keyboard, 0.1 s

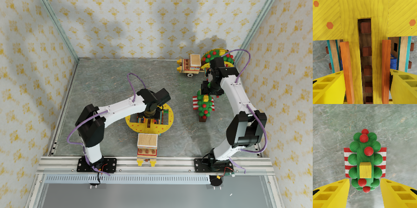R 288 777 512, 2 96 26, 100 -1 -5, 44. L -30 838 405, -3 97 22, 100 5 -5, 56. Camera 954, 1 87 49, 100 -1 0

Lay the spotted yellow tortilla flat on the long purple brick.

R> x1 L> f1 x41
